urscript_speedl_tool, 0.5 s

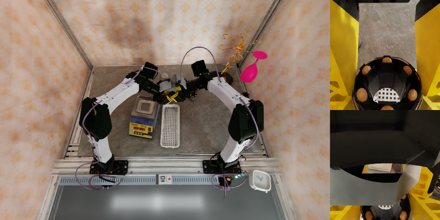R 41 640 458, -86 51 -2, -1 2 100, 50. L 26 669 457, 77 64 0, 1 -1 -100, 50. Camera 852, 0 87 49, 100 0 0

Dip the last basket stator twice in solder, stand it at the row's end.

speedl(in_tool([0.000, 0.000, 0.000, 0.00, 0.00, 0.00]), a=5) # right
rq_move(80) # right
speedl(in_tool([0.004, -0.001, 0.002, -0.02, 0.03, 0.01]), a=5) # left
rq_move(230) # left
